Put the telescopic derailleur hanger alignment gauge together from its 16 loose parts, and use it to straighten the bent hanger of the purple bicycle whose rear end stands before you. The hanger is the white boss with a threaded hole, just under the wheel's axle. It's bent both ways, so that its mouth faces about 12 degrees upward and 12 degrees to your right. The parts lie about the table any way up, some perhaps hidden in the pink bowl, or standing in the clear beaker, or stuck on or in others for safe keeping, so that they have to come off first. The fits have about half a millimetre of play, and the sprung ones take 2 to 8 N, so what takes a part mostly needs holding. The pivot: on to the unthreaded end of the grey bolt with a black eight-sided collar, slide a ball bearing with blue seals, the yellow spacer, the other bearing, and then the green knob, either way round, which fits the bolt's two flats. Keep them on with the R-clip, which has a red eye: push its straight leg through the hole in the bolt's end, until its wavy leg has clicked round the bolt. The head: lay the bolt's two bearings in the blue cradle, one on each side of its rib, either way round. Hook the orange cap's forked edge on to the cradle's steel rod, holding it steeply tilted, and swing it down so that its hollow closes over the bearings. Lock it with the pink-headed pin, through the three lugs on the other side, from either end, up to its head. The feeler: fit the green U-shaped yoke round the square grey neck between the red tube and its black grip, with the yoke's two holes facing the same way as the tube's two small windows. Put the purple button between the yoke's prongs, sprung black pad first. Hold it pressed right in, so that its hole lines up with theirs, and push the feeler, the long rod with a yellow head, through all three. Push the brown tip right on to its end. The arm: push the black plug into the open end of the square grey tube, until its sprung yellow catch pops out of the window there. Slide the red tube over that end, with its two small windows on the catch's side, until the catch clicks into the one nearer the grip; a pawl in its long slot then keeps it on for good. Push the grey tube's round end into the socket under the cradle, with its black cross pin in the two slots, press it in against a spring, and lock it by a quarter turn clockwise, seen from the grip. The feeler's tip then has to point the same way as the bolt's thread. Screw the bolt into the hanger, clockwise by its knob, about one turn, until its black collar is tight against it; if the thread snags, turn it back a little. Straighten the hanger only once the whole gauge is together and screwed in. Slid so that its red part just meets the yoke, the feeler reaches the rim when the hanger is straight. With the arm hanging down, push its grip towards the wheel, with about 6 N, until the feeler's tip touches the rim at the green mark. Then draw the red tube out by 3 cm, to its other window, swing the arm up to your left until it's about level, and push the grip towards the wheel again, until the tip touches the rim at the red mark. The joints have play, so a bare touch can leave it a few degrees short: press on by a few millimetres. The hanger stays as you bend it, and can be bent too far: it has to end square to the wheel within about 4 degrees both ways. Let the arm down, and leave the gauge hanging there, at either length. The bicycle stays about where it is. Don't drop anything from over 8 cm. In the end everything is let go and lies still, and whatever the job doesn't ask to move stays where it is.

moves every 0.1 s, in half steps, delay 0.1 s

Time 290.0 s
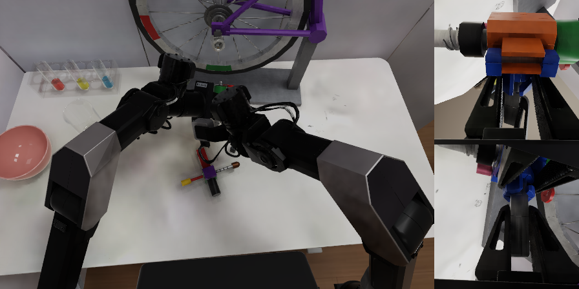C565 R510642343488565575490424564016 L507648348573558535512438578030

R498504506471526527490 L496502504
R498504506477522521490 L496502504
R500504506487512511490
R500502504496502504490
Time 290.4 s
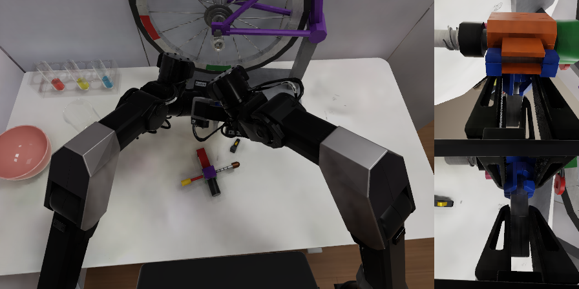C565 R510642343488576564515438577016 L507648348573558536512438578030

R500500498502498500490
R500498494504496496490
R502496494504496496490
R504496494504496496490
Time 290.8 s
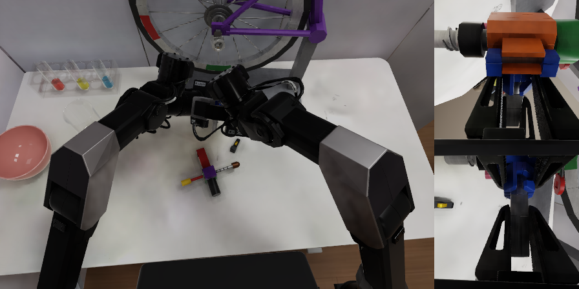C565 R510642343487576564514437577016 L507648348573558536512438578030

R504498496
R502500496
hold
hold
